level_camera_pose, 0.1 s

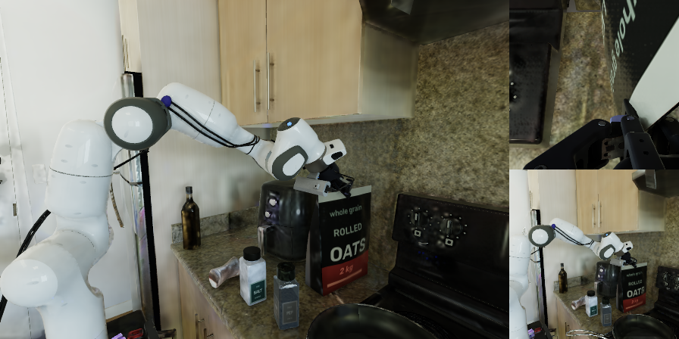R 311 203 796, 63 69 35, -50 1 87, 12. Camera 530, 0 14 99, 100 2 0
R578551449563569535450501587012

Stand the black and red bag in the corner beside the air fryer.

R577551449563569536451500587000
